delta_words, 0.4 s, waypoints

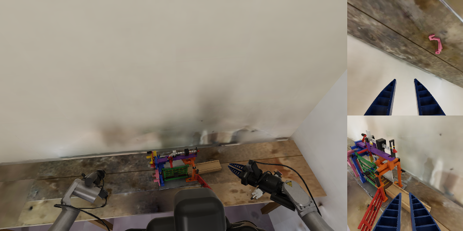R 284 933 421, -72 32 61, 64 0 76, 12. L -483 1032 422, -22 79 57, -77 21 -60, 29. Camera 1203, -2 76 65, 100 3 0

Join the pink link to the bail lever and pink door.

R right 0 tipaway 0 close 1 L left 65 down 68 away 1 tipnear 11 ccw 23 tipleft 3 open 1
